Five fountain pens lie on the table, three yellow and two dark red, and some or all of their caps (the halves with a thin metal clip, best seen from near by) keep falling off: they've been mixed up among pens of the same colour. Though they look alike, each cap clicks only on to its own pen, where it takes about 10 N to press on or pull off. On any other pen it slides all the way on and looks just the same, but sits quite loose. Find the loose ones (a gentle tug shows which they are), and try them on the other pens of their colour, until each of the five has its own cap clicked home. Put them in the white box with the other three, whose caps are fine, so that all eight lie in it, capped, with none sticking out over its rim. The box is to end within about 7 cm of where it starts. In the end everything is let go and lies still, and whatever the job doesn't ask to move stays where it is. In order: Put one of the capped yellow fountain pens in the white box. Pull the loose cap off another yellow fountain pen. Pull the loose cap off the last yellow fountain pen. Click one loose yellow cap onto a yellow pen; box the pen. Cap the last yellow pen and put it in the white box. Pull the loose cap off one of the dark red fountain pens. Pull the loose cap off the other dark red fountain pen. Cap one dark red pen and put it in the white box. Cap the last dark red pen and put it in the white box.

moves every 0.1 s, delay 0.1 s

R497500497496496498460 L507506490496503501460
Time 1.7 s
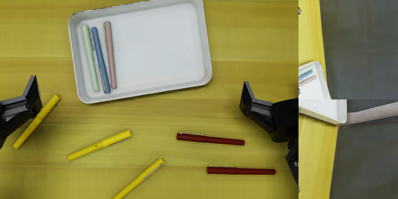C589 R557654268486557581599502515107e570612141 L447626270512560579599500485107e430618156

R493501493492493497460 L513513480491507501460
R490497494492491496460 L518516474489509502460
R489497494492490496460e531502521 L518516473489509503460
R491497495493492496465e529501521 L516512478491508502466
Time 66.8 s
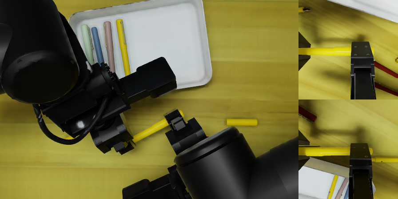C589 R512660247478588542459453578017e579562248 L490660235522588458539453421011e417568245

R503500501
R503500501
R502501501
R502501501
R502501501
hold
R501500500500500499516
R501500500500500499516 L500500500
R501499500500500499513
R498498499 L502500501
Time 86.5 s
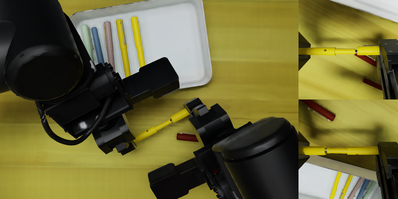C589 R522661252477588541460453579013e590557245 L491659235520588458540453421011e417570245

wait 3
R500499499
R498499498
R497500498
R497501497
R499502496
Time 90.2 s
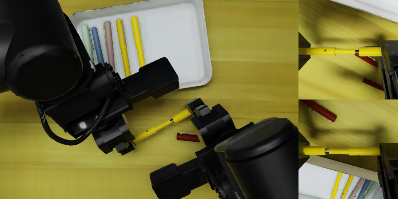C589 R522661252477588540460453579013e591557245 L490659235520588458540453421011e417570245

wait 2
R499500500
R497501500
R496501499
R497500499
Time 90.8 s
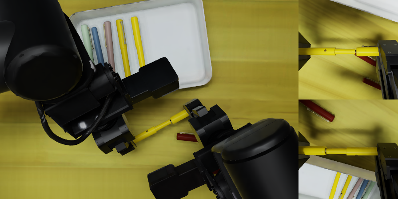C589 R521661252477588540460453579013e590558245 L490659235520588458540453421011e417570245

R498498499
R498497499
R497499500
R496501502
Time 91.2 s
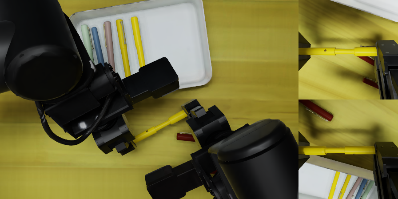C589 R520660251477588541460453579013e589558245 L490659235520588458540453421011e417570245

R498503501
R499504499
R500502497
R501500496
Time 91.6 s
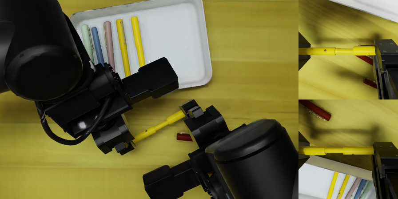C589 R520661251477588541460453579013e589559245 L490659235519589458540454421011e417570245

R501498497
R500497499
R499499500
R497501500
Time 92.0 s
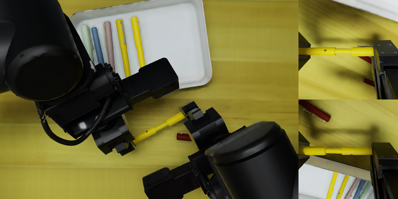C589 R519661251477588541460453579013e589559245 L490659235520588458540453421011e417570245

R498502499
R499501500
hold
hold
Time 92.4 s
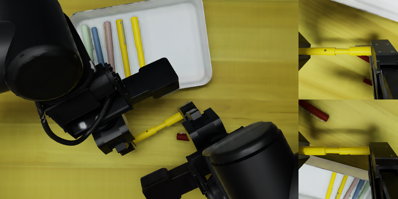C589 R519661251477588541460453579013e588560245 L490659235520588458540453421011e417570245

R498500499
R495500498
R494500497
R493500496
R493500496
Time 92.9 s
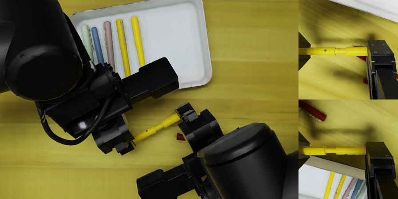C589 R517661250477588541460453579013e587561246 L490659235520589458540454421011e417570245

R494501496
R493501496
R493500496
R494500496
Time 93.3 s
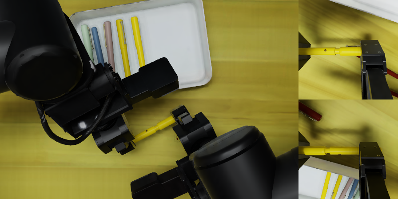C589 R515661249477588541460453579013e585563246 L490659235520589458540454421011e417570245

R497501497
R497501498
R498500498
R498500498
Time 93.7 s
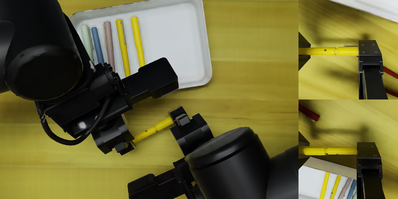C589 R514661249477588541460453579013e584564246 L490659235519589458540454421011e418570245

R498500498
R498500498
R498500499
R498500499
R496500497 L502500501
R495500496 L504500502
R493500496 L506500502
R492500495 L507500503
R492499495 L506499503
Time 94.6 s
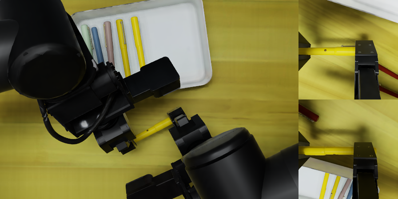C589 R514661248479589541460454579014e583565246 L491660235519589458540454421011e418570245

R491499495e492497503 L506499503
R491498495e492496503 L505499503
R491498496 L505499503
R491498496500499503490 L505499503
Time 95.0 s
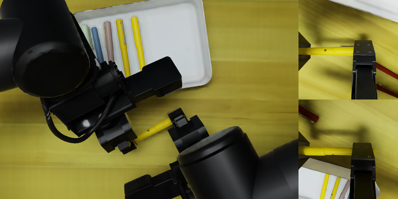C589 R514661248480589541460454579014e581565247 L491660235518588457540453421011e419570246

R491498496500499503490 L505499503
R491498496 L505499503
R492498496 L506499503
R492498496 L506499503
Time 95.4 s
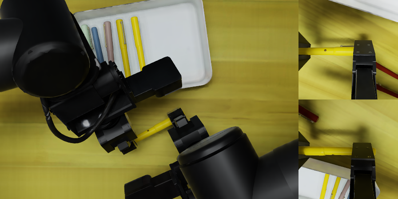C589 R514661248480589542460454579014e582564247 L491660235518588457540453421011e419570246

R491498496 L505499503
R494498497 L503499502
R496498499 L501499501
R498498499 L500499500
R500498500 L499499500
R501499501 L498499499
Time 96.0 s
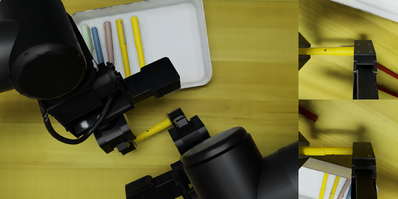C589 R513661248478588541460453579014e582564247 L491659235519588457540453421011e418570245

R503499502 L497500499
R503500502 L497500499
R503500502e499495502 L497500499
R503501501 L498500499
